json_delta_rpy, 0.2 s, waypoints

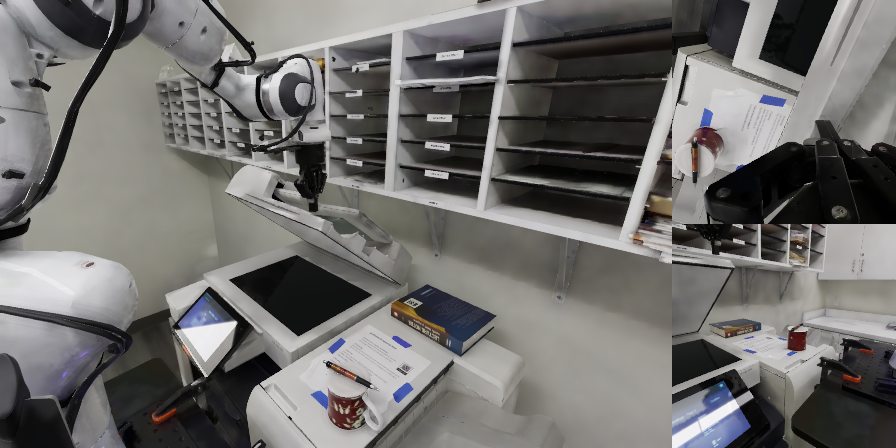R 583 136 371, 1 -3 -100, 97 26 0, 0. Camera 11 -460 616, 70 63 -34, 67 -74 -1

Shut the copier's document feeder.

{"arm": {"position": {"x": -13.3, "y": 14.9, "z": -40.0}, "rotation": {"roll": 1.5, "pitch": 0.3, "yaw": 1.3}}}
